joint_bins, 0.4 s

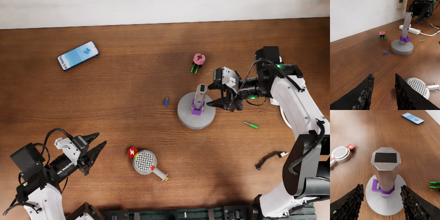R joints -2 102 76 -55 -55 -78, 353 -123 168, 11 82 -56, 99 -16 -3, 51. L joints 36 56 27 -38 73 66, 226 213 176, 65 -71 -27, -74 -68 0, 33. Camera 33 24 906, 35 0 -94, -4 -100 -1

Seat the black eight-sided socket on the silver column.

128 128 129 125 128 127 138 128 128 128 128 128 128 91
